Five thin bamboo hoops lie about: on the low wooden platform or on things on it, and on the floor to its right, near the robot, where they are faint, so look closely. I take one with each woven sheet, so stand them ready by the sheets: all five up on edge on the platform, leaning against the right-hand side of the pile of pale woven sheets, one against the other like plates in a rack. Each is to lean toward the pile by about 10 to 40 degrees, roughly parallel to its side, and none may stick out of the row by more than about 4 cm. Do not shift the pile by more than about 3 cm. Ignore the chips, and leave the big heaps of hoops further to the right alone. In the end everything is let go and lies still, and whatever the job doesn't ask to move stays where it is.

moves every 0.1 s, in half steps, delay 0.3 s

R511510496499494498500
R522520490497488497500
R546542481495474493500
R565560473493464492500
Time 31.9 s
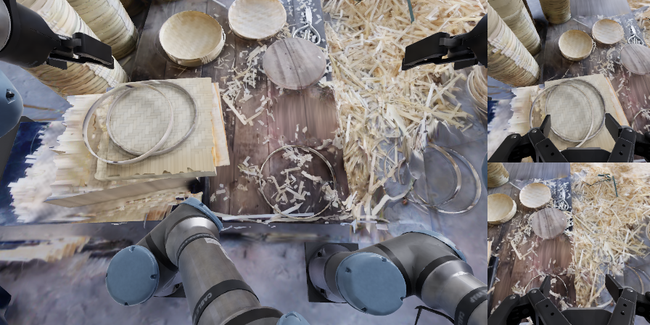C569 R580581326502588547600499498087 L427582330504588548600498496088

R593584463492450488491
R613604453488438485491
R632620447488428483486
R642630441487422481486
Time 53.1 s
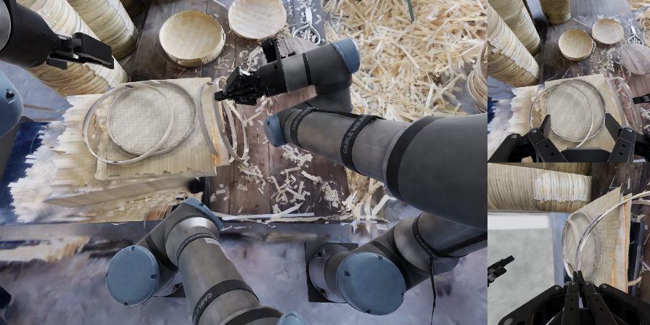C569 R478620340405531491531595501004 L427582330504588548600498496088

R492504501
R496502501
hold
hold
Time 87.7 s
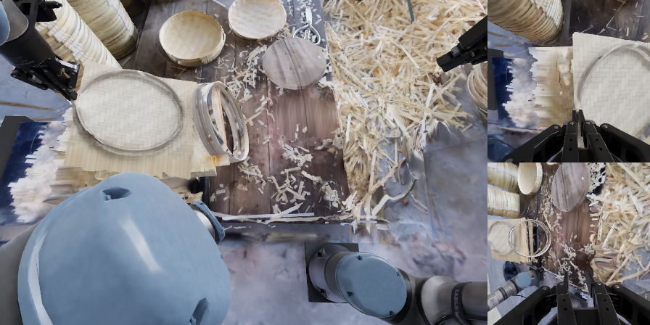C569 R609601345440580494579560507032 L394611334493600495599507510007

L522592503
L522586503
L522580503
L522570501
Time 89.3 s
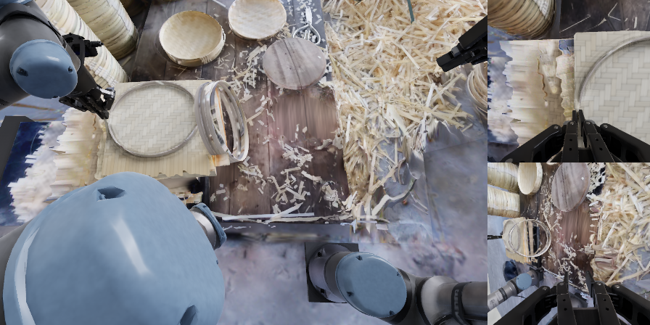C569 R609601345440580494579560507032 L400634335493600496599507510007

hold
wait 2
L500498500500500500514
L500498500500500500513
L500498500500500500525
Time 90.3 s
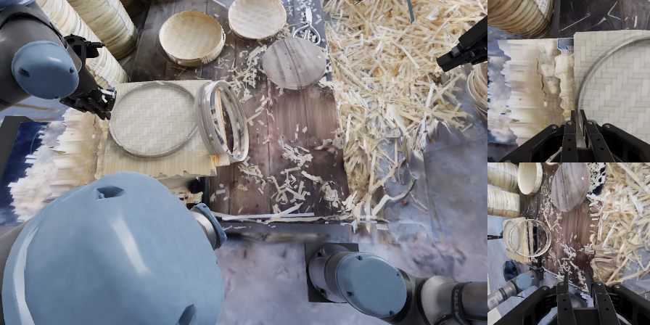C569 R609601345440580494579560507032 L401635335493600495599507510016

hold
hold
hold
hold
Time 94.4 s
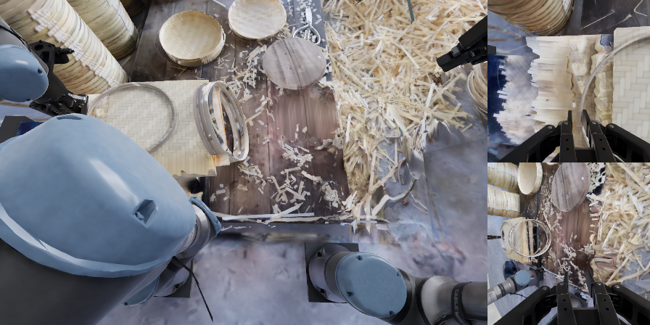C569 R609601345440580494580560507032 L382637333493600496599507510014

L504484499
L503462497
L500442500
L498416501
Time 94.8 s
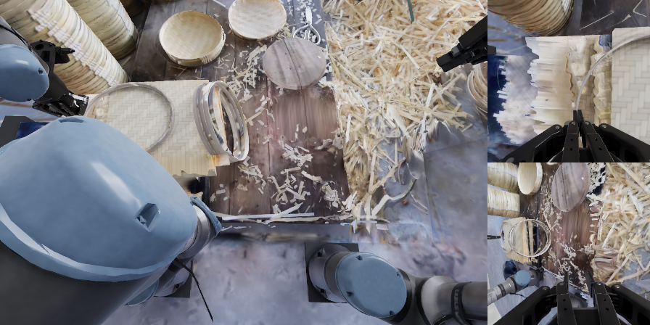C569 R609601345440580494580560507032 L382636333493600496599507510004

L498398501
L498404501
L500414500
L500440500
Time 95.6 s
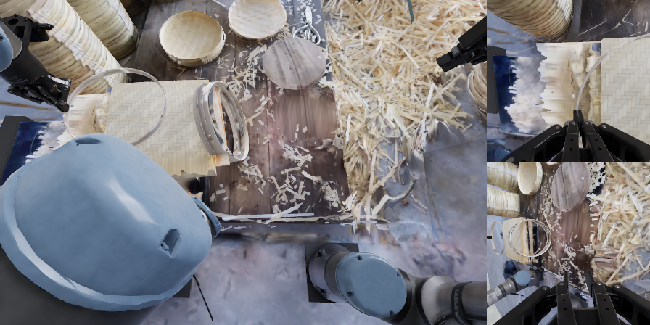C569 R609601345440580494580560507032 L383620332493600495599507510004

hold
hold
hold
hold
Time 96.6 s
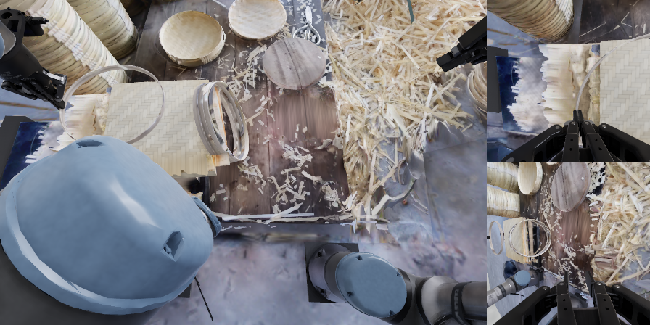C569 R609601345440580494580560507032 L383618333493600496599507510004

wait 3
L513490500501500502496
L524480502500500506496
L550458503500500511496
L574440505500500517496
L603414508500502523496
L627394510500502530496
L644380512499502534496
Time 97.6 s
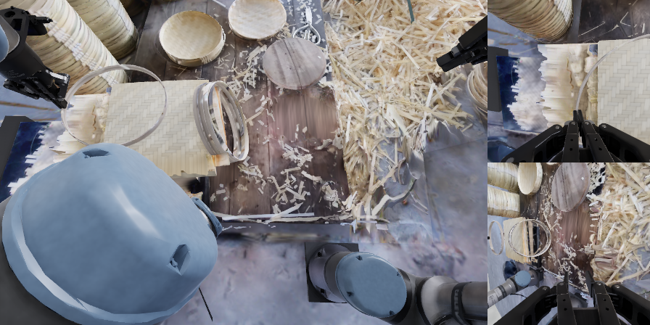C569 R609601345440580494580560507032 L386616333490599495599510510004

L657370512498502537496
L666368513499502539496
L672370513500502540496
L681386512499502545496
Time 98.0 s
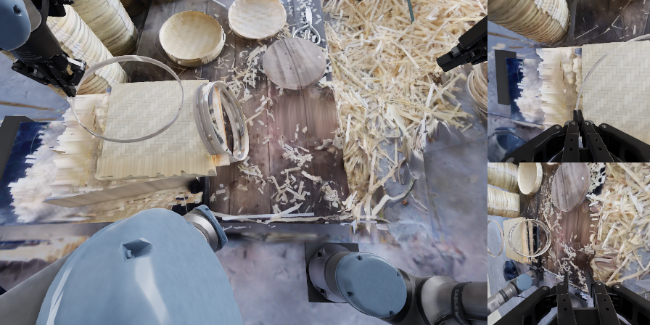C569 R609601345440580494580560507032 L399606334480598494598520509004

L689402513500502549496
L696434515501504555496
L703462517500504559496
L703500517499504562496
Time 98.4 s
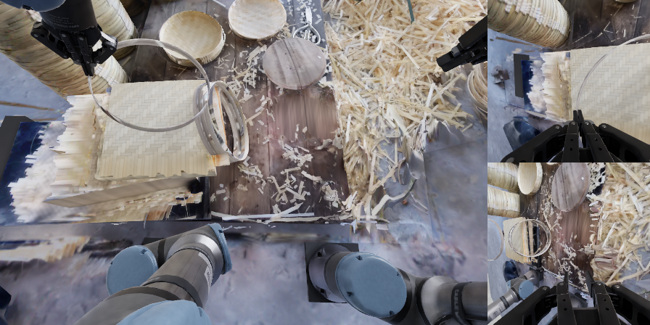C569 R609601345440580494580560507032 L422589336462592493592539508004

L703532517499504564496
L695562515499504564496
L690586515499506564496
L684602515499506564496
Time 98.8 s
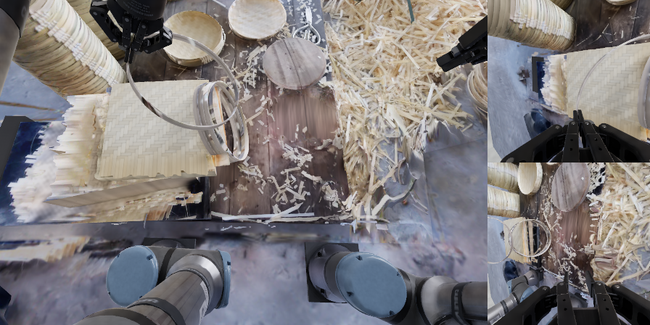C569 R609601345440580494580560507032 L443586338443582492582557506004

L679612515499506564496
L677616513499506562496
L672618513499506562496
L633618510500504553496
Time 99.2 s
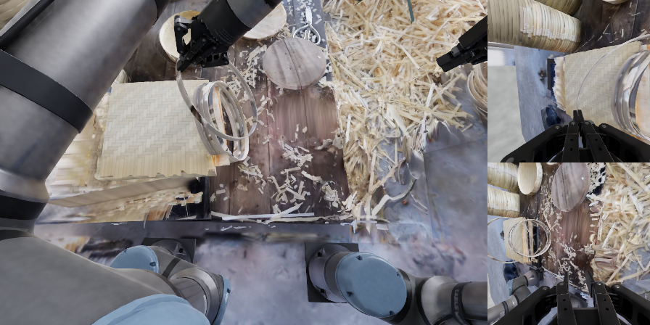C569 R609601345440580494580560507032 L466595340424564492564577505004

L596616506500504547496
L539602501501502532496
L492586496501502521496
L468562494500502511496
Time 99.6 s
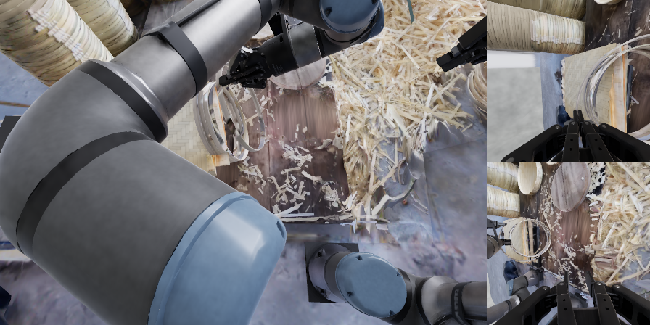C569 R609601345440580494580560507032 L485609341410543493543590503004

L457546494
L464528496
L476514498
L487506498
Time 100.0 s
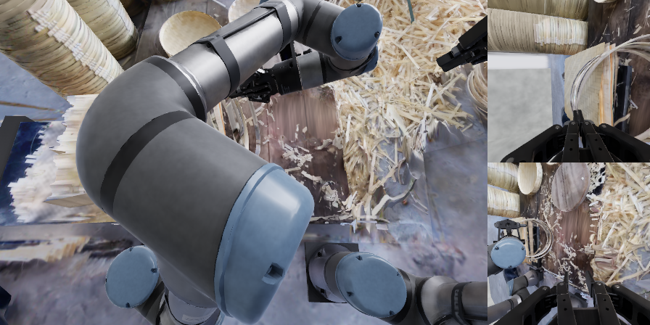C569 R609601345440580494580560507032 L487620341406533494533594502004

L494502500
hold
hold
hold
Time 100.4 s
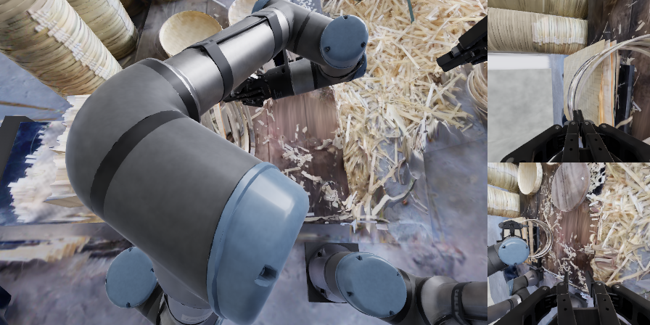C569 R609601345440580494580560507032 L484623341406532494532595502004

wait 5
L500500500500500500518
L500500500500500500518
L515494501500500500520
L530488502500500500520
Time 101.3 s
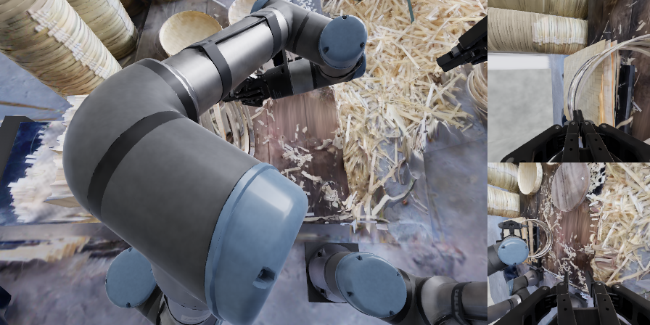C569 R609601345440580494580560507032 L484623341406532494532595502004

L565476504500500500516
L595468504500500500505
L617462505500500500508
L627458506500500500507
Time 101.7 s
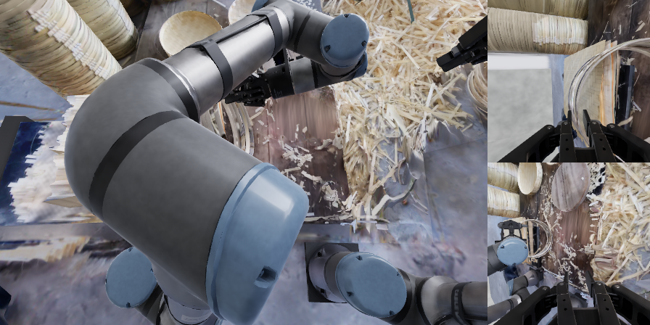C569 R609601345440580494580560507032 L485622341406533494532595502022

L612464505500500500506
L595470504500500500505
L565480502
L540488500
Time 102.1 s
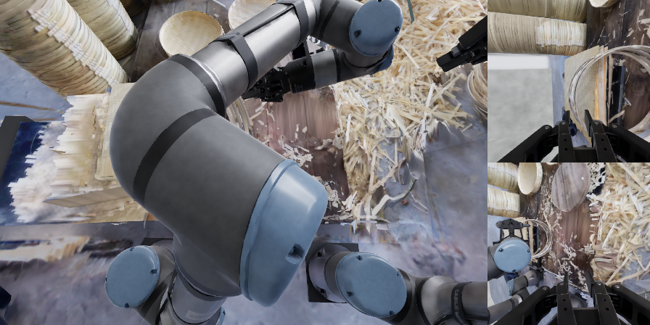C569 R609601345440580494580560507032 L497618342406533494533595502028

L523496500
L513498500
L506502500
hold
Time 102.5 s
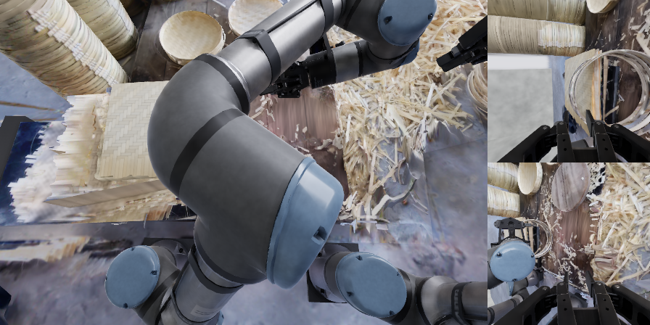C569 R609601345440580494580560507032 L506615342406533494533595502032

hold
hold
hold
hold
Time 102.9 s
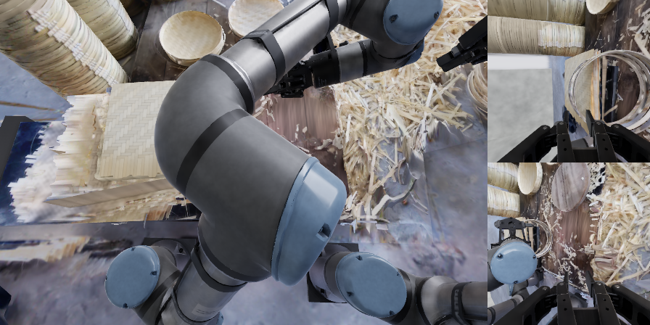C569 R609601345440580494580560507032 L508615342406533494533595502032

hold
hold
L498496501
hold
hold
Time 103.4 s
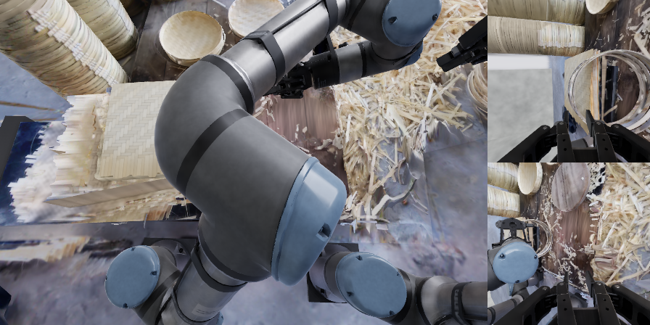C569 R609601345440580494580560507032 L508615342406532494532595502032

hold
hold
hold
hold
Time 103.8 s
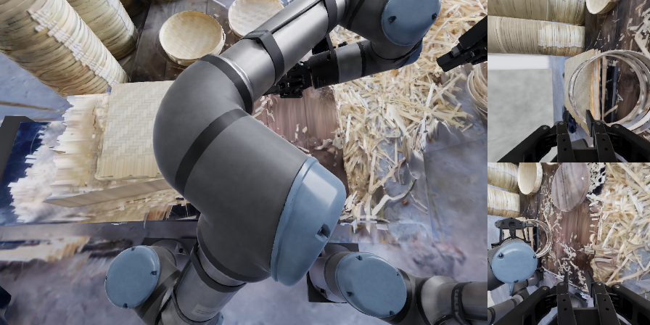C569 R609601345440580494580560507032 L507615342406533494532595502032

hold
hold
hold
hold
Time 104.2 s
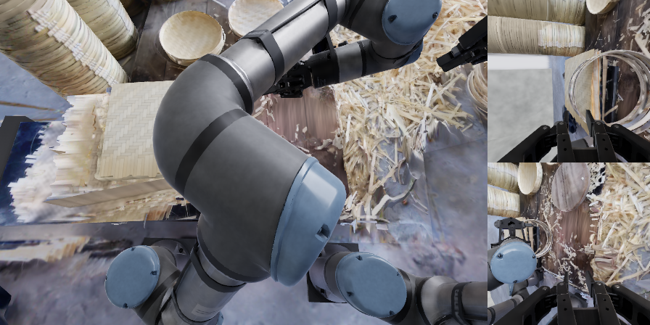C569 R609601345440580494580560507032 L507615342406533494533595502032

hold
hold
hold
hold
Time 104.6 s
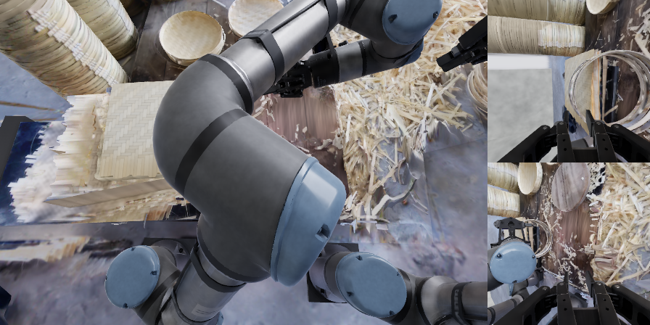C569 R609601345440580494580560507032 L507614342406533494533595502032

done
